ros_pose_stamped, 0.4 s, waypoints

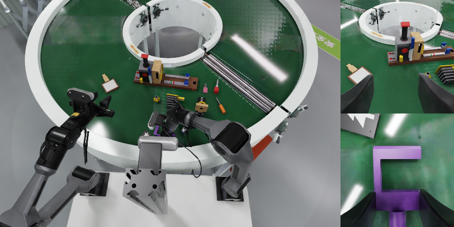R 234 -10 19, 5 19 -98, 97 -26 0, 47. L 255 225 282, 89 -25 -38, -26 -97 2, 51. Camera -145 -39 921, 47 1 -88, 4 -100 1
right_pose: {position: {x: 0.2343, y: -0.0098, z: 0.0188}, orientation: {x: -0.790, y: -0.605, z: -0.081, w: 0.060}}
right_gripper: {position: 0.0475}
left_pose: {position: {x: 0.2547, y: 0.2252, z: 0.2820}, orientation: {x: 0.823, y: -0.103, z: 0.552, w: 0.079}}
left_gripper: {position: 0.0505}

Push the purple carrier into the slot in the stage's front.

right_pose: {position: {x: 0.2345, y: -0.0101, z: 0.0402}, orientation: {x: -0.790, y: -0.605, z: -0.082, w: 0.059}}
right_gripper: {position: 0.0046}
left_pose: {position: {x: 0.2546, y: 0.2252, z: 0.2817}, orientation: {x: 0.823, y: -0.103, z: 0.552, w: 0.080}}
left_gripper: {position: 0.0517}
